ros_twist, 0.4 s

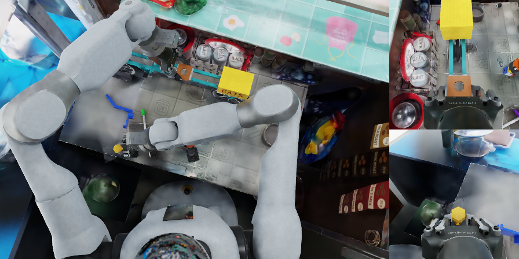R 306 235 49, -1 67 -74, 100 1 0, 30. L 539 -28 209, -11 -39 -92, -94 34 -3, 54. Camera 160 -41 1182, 17 -1 -98, -6 -100 0

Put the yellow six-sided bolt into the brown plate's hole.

right_twist: {linear: {x: -0.001, y: 0.000, z: 0.000}, angular: {x: 0.00, y: 0.00, z: 0.00}}
right_gripper: {position: 0.016}
left_twist: {linear: {x: -0.001, y: 0.000, z: -0.003}, angular: {x: 0.01, y: 0.03, z: 0.00}}
left_gripper: {position: 0.068}
